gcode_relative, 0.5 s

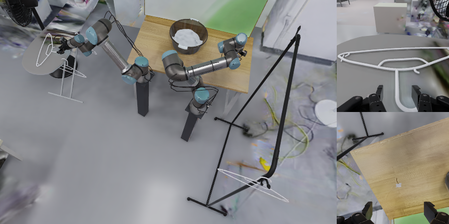R 372 -355 403, 46 1 -89, 0 100 1, 87. L -209 1077 32, -35 71 -61, 90 43 -1, 53. Camera -1050 -474 1805, 43 18 -89, 52 -85 8

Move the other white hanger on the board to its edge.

T2 G91 G1 X-2.7 Y5.6 Z-15.1 A-0.1 B-0.5 C0.0 S53.7
